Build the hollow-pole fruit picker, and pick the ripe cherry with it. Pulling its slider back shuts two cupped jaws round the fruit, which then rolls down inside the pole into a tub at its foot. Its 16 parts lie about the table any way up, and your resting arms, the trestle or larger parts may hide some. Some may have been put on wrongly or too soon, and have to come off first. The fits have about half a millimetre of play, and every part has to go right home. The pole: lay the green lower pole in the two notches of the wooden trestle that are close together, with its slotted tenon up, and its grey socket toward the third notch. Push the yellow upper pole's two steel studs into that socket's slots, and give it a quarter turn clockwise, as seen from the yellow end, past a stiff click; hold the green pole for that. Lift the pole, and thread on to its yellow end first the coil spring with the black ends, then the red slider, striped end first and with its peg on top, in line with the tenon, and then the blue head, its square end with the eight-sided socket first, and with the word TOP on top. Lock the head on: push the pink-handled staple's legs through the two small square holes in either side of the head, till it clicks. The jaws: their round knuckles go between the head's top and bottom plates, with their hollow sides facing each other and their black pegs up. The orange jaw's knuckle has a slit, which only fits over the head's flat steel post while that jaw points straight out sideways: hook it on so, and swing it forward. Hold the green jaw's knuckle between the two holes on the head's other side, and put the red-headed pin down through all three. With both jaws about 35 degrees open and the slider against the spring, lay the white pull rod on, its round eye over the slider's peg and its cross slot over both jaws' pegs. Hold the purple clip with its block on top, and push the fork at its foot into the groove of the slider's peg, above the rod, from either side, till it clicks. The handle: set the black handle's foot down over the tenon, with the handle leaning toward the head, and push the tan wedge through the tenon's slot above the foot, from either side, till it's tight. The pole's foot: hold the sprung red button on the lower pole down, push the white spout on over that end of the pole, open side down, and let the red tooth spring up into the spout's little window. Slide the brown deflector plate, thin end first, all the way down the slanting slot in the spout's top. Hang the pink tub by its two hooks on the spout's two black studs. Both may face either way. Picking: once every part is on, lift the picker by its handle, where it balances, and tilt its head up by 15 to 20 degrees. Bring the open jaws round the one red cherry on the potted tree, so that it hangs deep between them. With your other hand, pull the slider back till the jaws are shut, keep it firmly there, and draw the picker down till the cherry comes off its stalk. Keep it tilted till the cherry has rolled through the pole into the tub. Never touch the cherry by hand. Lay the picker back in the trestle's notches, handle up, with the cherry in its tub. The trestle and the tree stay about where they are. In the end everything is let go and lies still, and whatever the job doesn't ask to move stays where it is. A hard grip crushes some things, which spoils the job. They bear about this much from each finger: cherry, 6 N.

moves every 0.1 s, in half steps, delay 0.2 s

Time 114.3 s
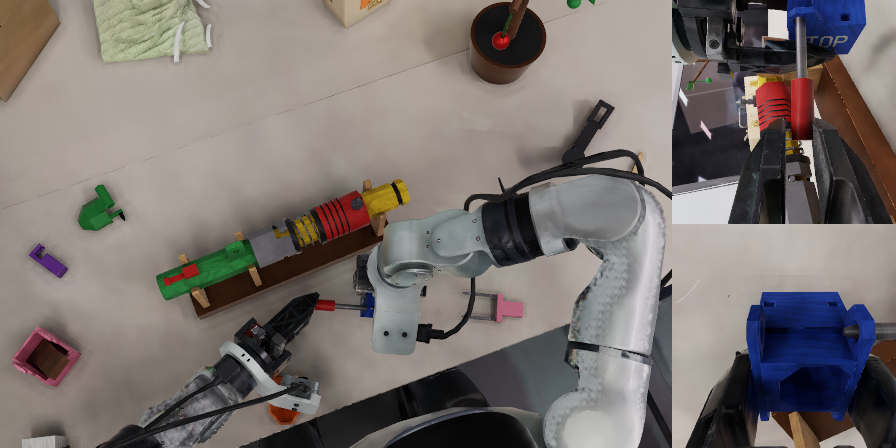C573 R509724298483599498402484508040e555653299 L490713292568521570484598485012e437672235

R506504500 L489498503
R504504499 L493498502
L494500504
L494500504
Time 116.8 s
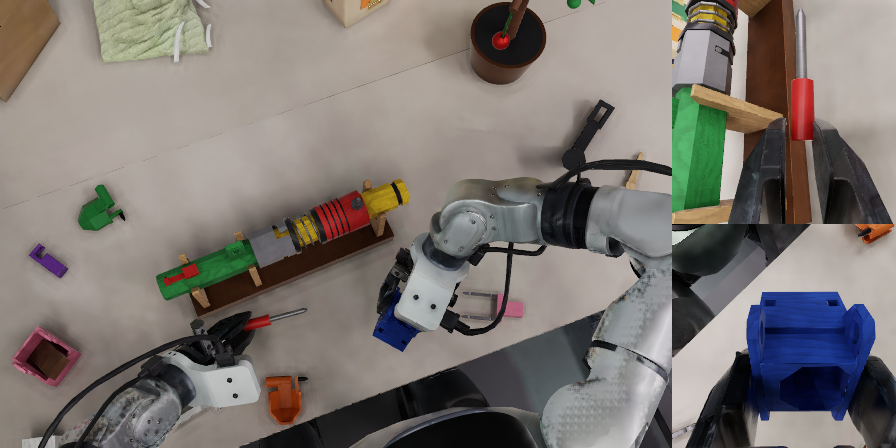C573 R514719287457575450416486552040e568660295 L471719288558551563527561425012e436664230

R487490506470526514490 L477516486460482481490
R486496512472526514490 L475516488459482483490
R482504517474528515490e504540495 L475518488459482483490
R476508522474530515490e499546496 L475518488459482483490
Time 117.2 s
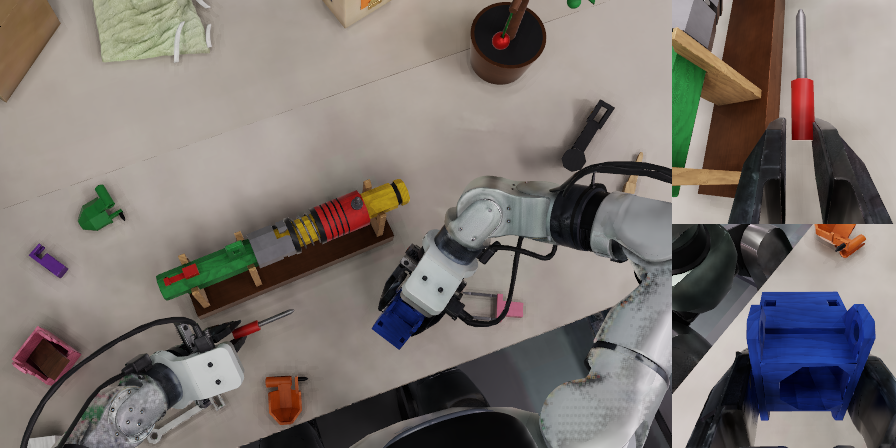C573 R513719288445563445425491565040e570665294 L468721286559558555540538417012e436664231

R472512527477530513490 L473520485459482483490
R471512531479530514490 L477518486461482483490
R479506525486522510490 L484514491472488489490
R488508519491514508490 L489518494482492492490
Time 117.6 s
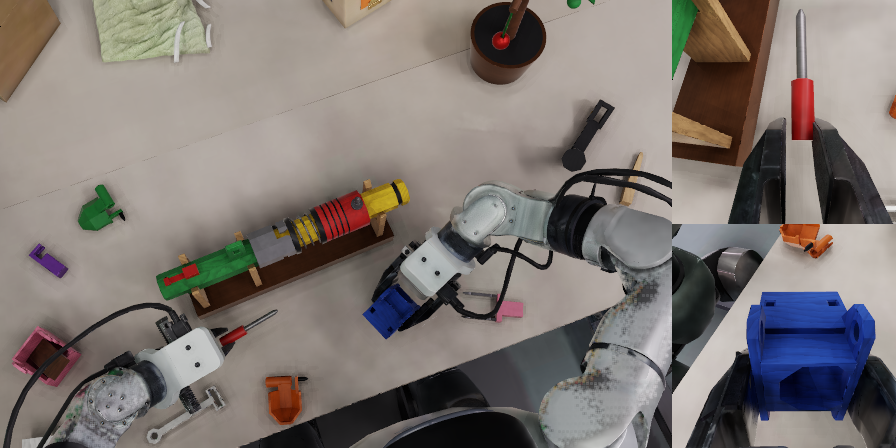C573 R510723290433552447437498578040e569672294 L464724284561564547551514415012e436664231

R490510511494508504490 L491522495489496496490
R491514508494508504490 L491522495490496497490
R492510510496508505490 L492520493492496498490
R492508510496506505490 L494520494492496498490e501516498
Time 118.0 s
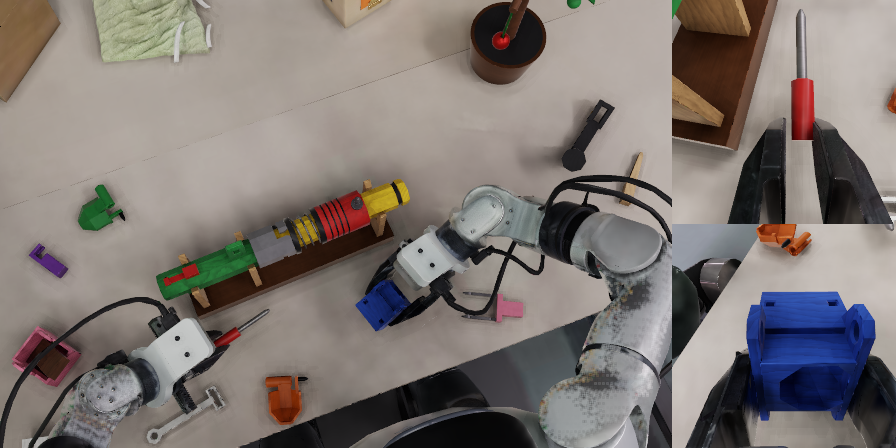C573 R508726292429548449442500581040e568676293 L462726284561566544555505417012e436665232

R493508508496506505490 L496518494492496498490
R493508508497506503490 L494516498494498498490
R496506507497506503490 L495510503
R494500506 L494508498
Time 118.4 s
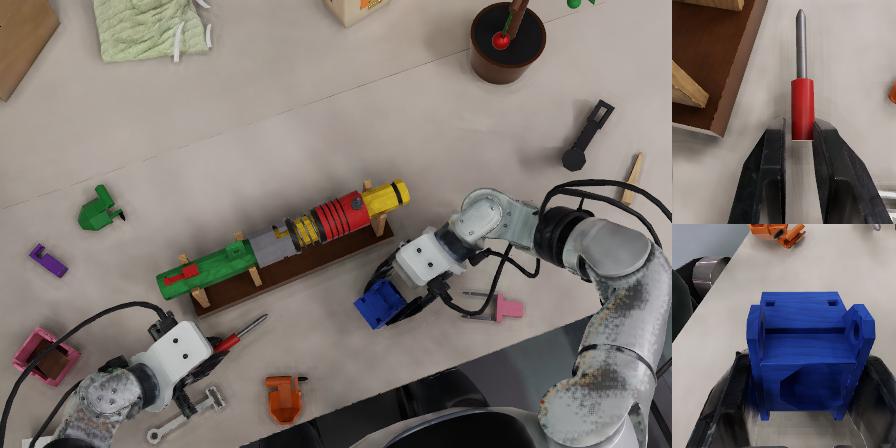C573 R508729293427547450444501583040e566679293 L462729284561566543557501418012e436667233

R496496505 L496502499
R494494504
R495492503
R495494503
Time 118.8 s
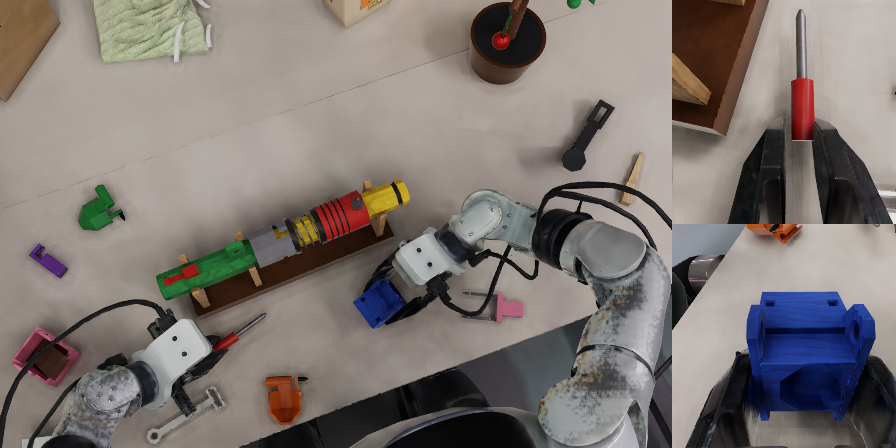C573 R508730293427547451445501583040e566680293 L461730284561566543557501418012e436668233

R495494503
R497494503
R497496501
hold
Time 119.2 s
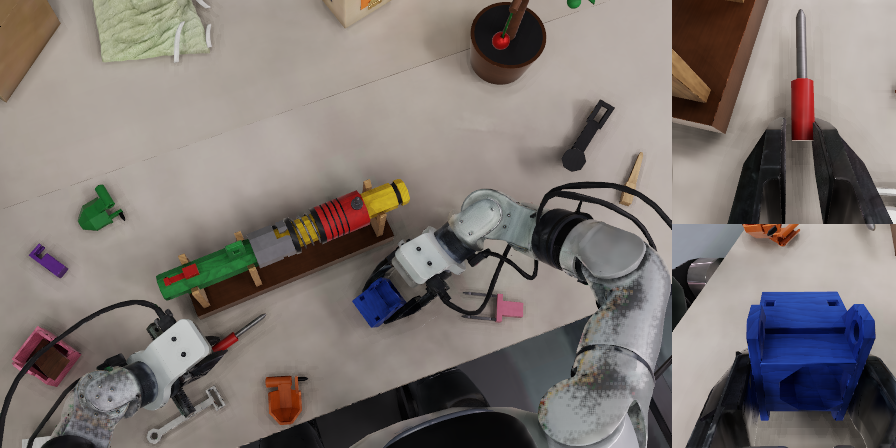C573 R507729294426546451445501584040e566680293 L461730283561566543557500418012e436668233

R500504500 L500506500
R500510500 L500512500
R499516502 L500516500
R501518503 L498518499
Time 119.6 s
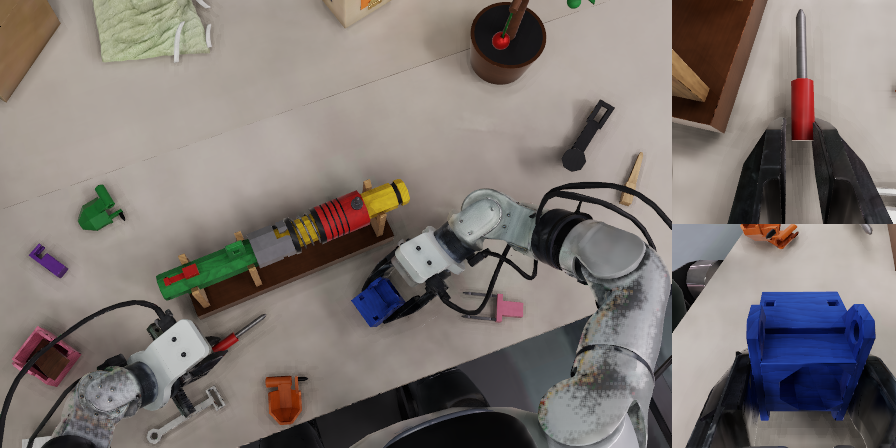C573 R507730294425545451445501584040e565680293 L461731283562566542557500418012e436669233

R501518503 L498518499
R502518501 L496518499
R500500500 L500500500500500500490
R500500500500500500490 L500500500500500500490
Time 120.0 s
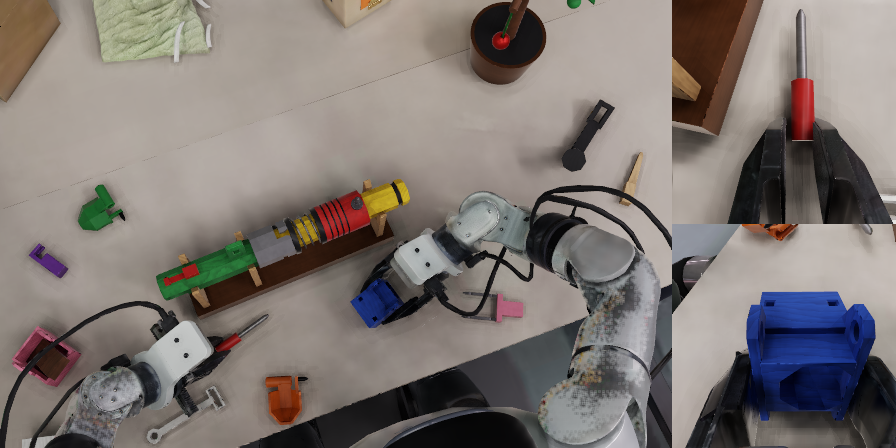C573 R507732294425544450445500583040e564682292 L462732284563564543556501417012e437671234

hold
hold
hold
R501502498500500500514 L501502498500500500514
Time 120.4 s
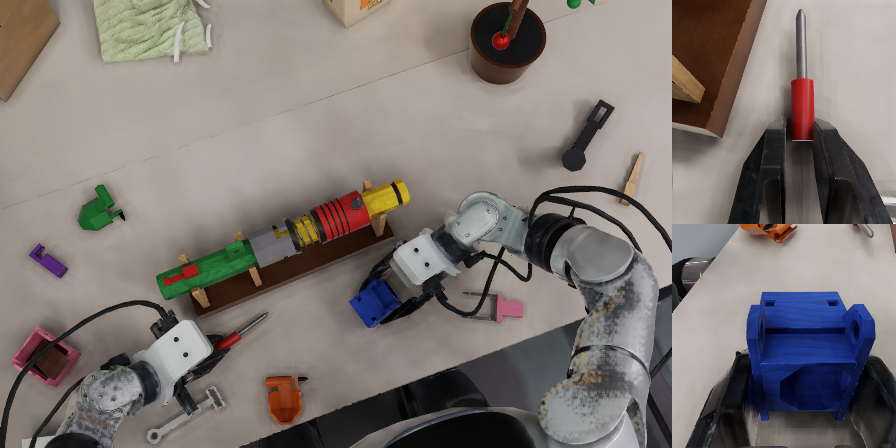C573 R507732294425544451445499584040e564683292 L462732284563565544556501417012e437671234

R501502498500500500514 L501502498500500500514
R501502498500500500511 L501502498500500500511
hold
hold
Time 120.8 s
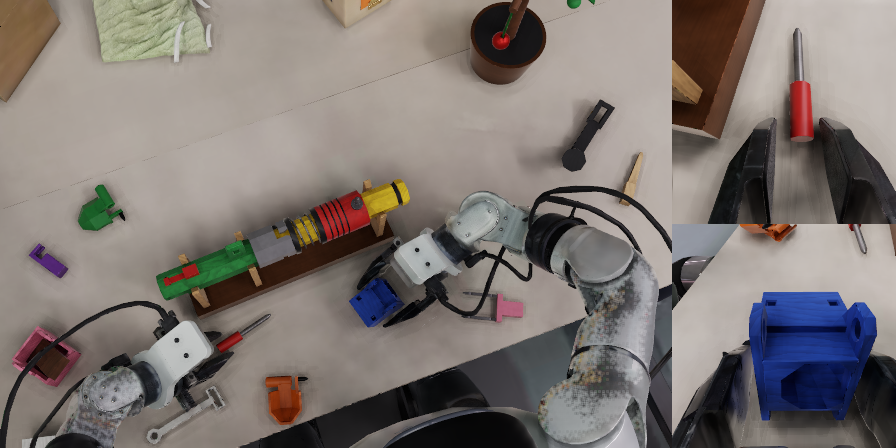C573 R507732294425544451445499584052e564683292 L462732284563564544556501417024e437671234

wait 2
R514494509 L488490492
R524486516 L480480485
R529482522 L476474482
R525482521 L481474488
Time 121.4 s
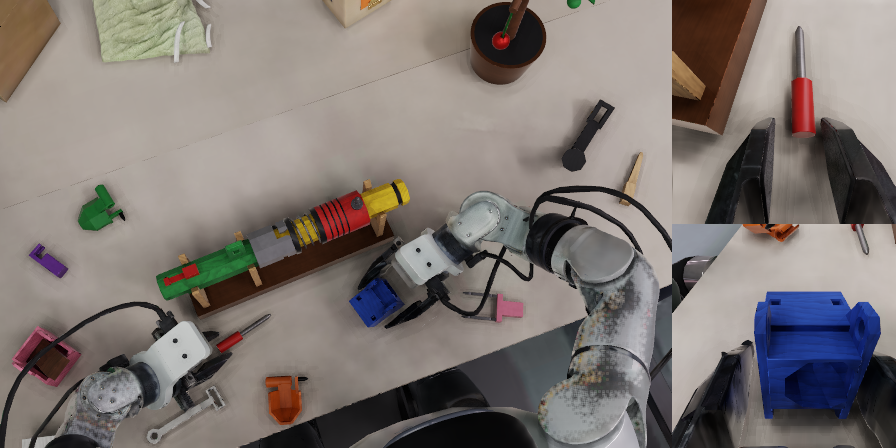C573 R508731294426544450444500583052e564682292 L460732283562565544556501417024e437670234

R519484519 L488478492
R514486515 L489480494
R512488514 L490480497
R512488514 L490482497
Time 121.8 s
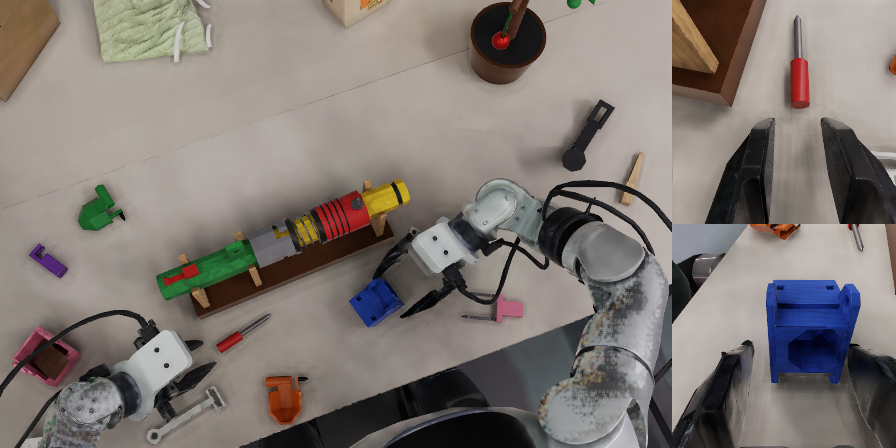C573 R512729297426544450444500583052e566681292 L457729280562565543556501417024e436668231

R512488514 L490482497
R512488514 L490482497
R509492511 L492486499
R503494509 L495490503
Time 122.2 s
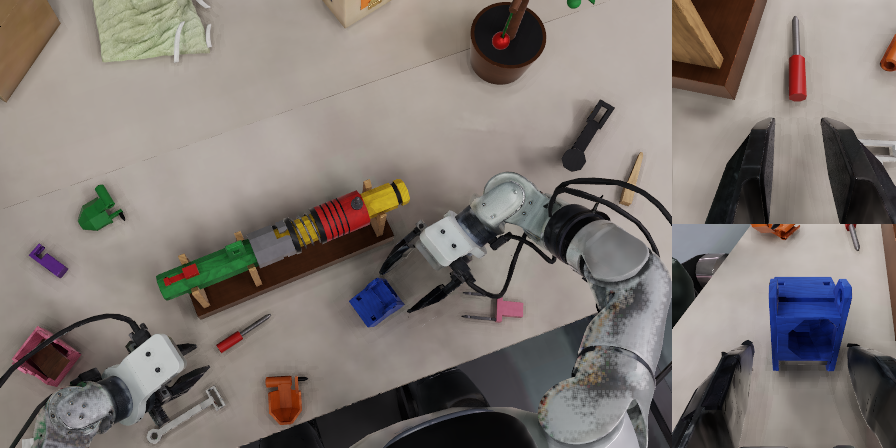C573 R514727298426544450444500583052e567681292 L455727279562565543556501417024e436666230

R502496507 L499492504
R502496507 L499492504
R500496506 L499494504
R500496506 L499494504
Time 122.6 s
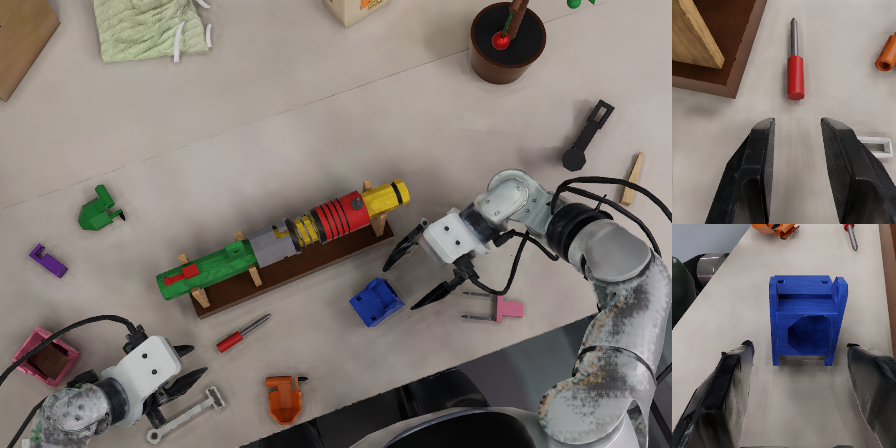C573 R515727298425544450444500583052e567681292 L455726279562565543556501417024e436666230

R501498504 L499496502
hold
hold
hold
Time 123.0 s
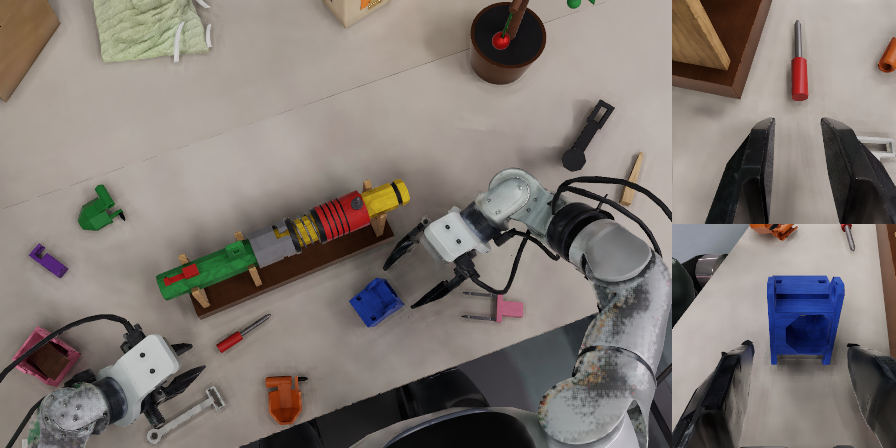C573 R515727299425544451445500583052e567680292 L455725279562565544557502418024e436665230

hold
R502458501508498490508 L501472504497502503526
R506416500517498480508 L501442509496502505526
R503422484521494469505 L506428515493504508515
R494458467518492464500 L512432514489506509500
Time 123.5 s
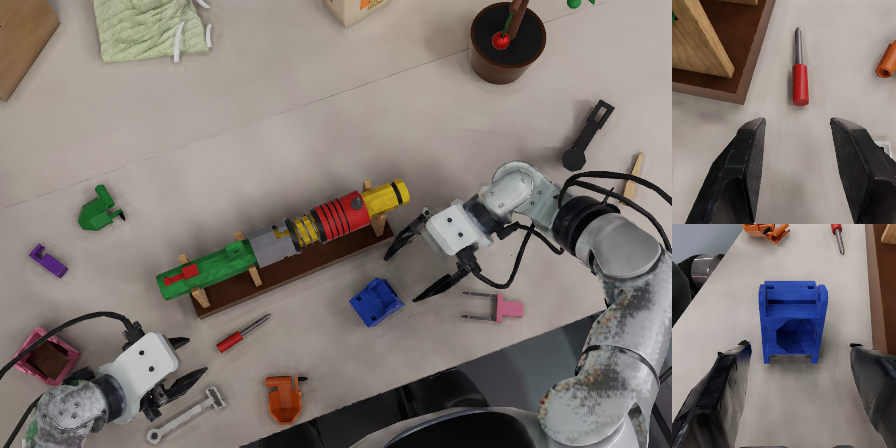C573 R516718303426550456447495585059e570673292 L454720281561566544556504417048e437663229

R492486472519494460500 L513438523485508514500
R496494480522498459500 L512444529484510518500
R497500484524500459500 L508456532482510522500
R500502487526500458500 L505462535482510524500
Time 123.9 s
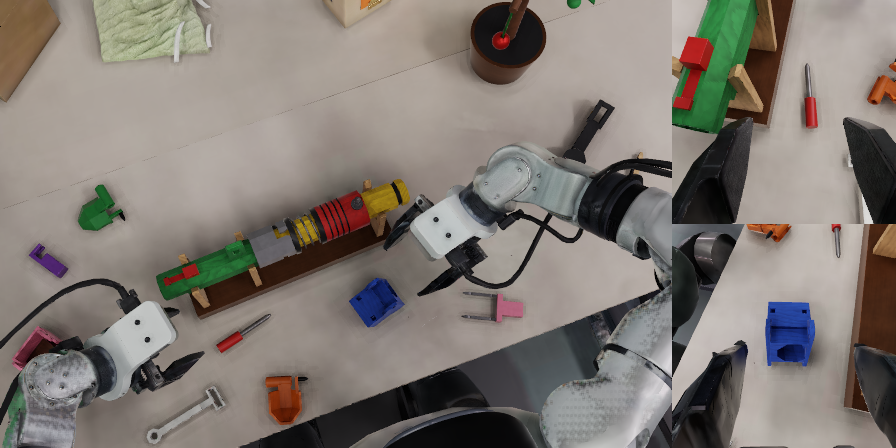C573 R514710300439570462444496583060e573657292 L456707286558572538552503415050e437656228

R499506491526500458500 L505468537483510526500
R498510493526500458500e468480515 L504470539483508526500
R498514493526500458500e458486520 L497476541485506527500
R496510499529502461500 L497478543485506527500
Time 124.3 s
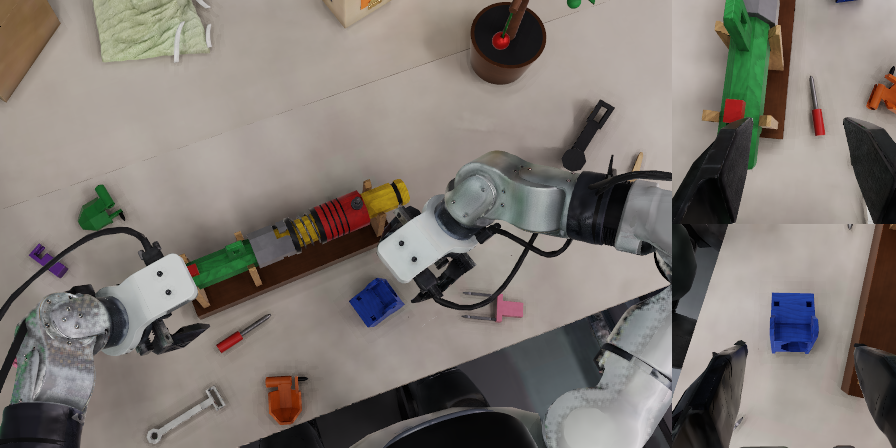C573 R513710297459587473443498582060e569650293 L459700292551582526544501410050e438654236

R493514502531500462500 L497496543487506527500
R494522500528502461500 L497510543487506527500
R494532500521504469500 L493524529491504520500
R499536504515506480500 L489524520496500513500
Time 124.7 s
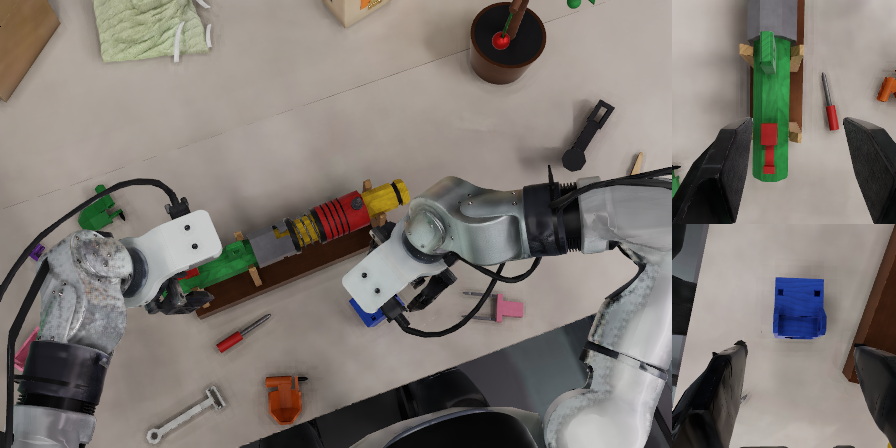C573 R511713296481598488440498580060e559648297 L461699299540590515538498408050e440653246

R499534508510506489500 L489522513499500508500
R498530506508504490500 L496520511500502506500
R496524505507502492500 L496516511502502507500
R497522503506502494500 L499512510
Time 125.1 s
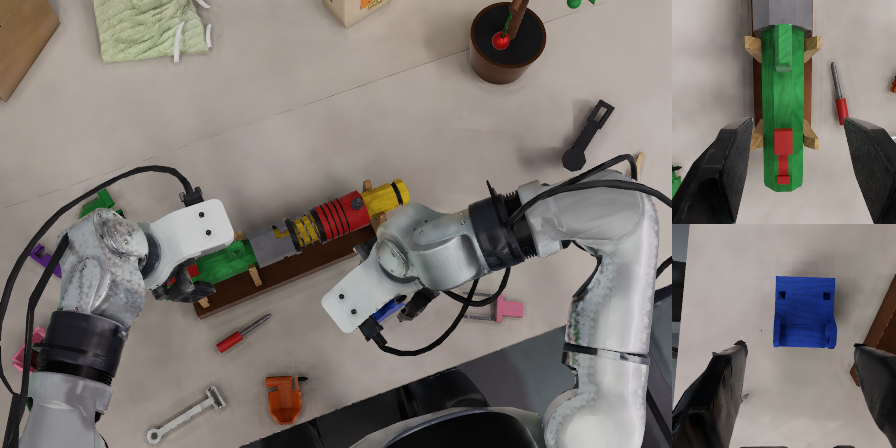C573 R511718296491599495441499581060e551650299 L460703301536593511537497407050e441654251

R497520503506502496500 L499510510
R497518501504500495500 L499510510
R497518503504500495500 L497512510501502504500
R497516503 L497508510
